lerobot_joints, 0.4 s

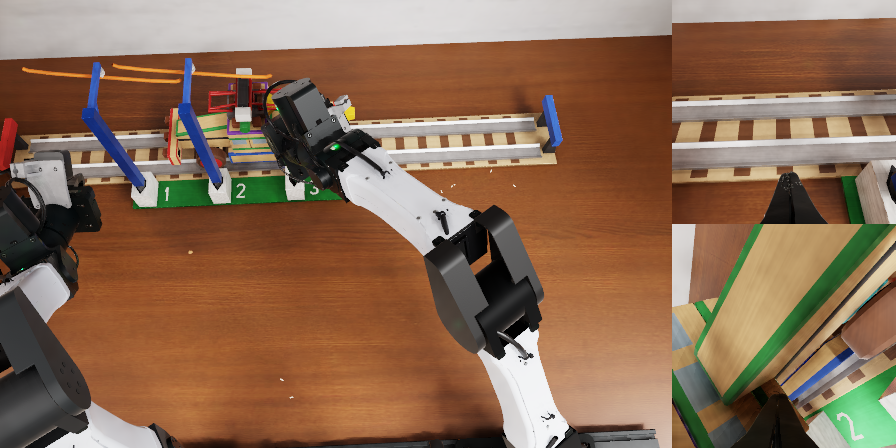R joints 34 132 105 -19 -2 89, 505 100 100, 56 42 -71, -58 -40 -70, 0. L joints 30 105 48 24 26 16, 440 417 102, 88 -1 -47, 0 -100 1, 0. Camera 29 22 899, 37 -1 -93, -4 -100 0
{"right_j1.pos": 34.5, "right_j2.pos": 131.7, "right_j3.pos": 104.9, "right_j4.pos": -18.7, "right_j5.pos": -1.7, "right_j6.pos": 88.9, "right_grip.pos": 0, "left_j1.pos": 30.1, "left_j2.pos": 104.6, "left_j3.pos": 48.4, "left_j4.pos": 24.2, "left_j5.pos": 25.9, "left_j6.pos": 15.7, "left_grip.pos": 0}

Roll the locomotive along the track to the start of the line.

{"right_j1.pos": 36.8, "right_j2.pos": 136.7, "right_j3.pos": 109.0, "right_j4.pos": -20.3, "right_j5.pos": 1.5, "right_j6.pos": 90.4, "right_grip.pos": 0, "left_j1.pos": 30.1, "left_j2.pos": 104.6, "left_j3.pos": 48.4, "left_j4.pos": 24.2, "left_j5.pos": 25.9, "left_j6.pos": 15.7, "left_grip.pos": 0}
